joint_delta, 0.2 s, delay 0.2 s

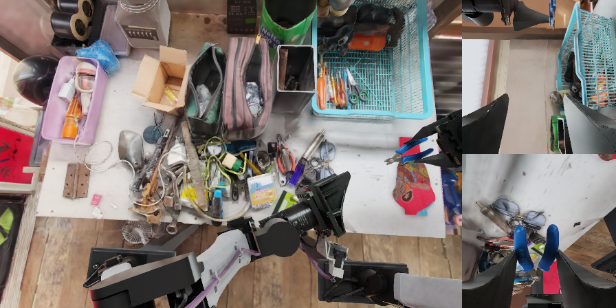R joints -16 105 93 -77 -1 48, 316 -361 199, 2 1 -100, -89 -45 -2, 43. L joints -69 120 51 71 -6 90, 239 -180 212, 45 -89 3, 2 -3 -100, 59. Camera 197 41 706, 18 2 -98, 5 -100 -2

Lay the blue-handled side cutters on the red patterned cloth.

R359525363636511151457 L481387320559473500501
